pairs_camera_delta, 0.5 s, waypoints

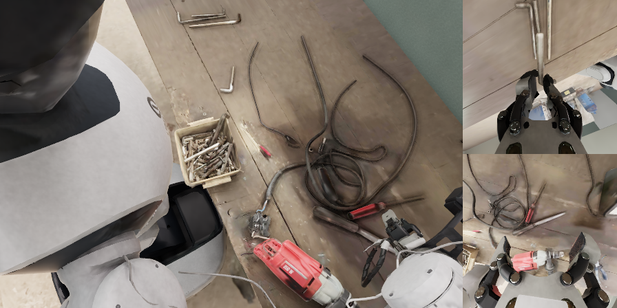R 331 155 536, 44 -7 90, 65 72 -26, 120. L -128 -496 891, 1 58 82, 5 82 -58, 9. Camera 775, 0 -33 -94

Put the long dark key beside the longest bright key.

L: position x=-1 y=+2 z=+52 rotation rx=-0.2 ry=+0.5 rz=+0.8 grip=-9
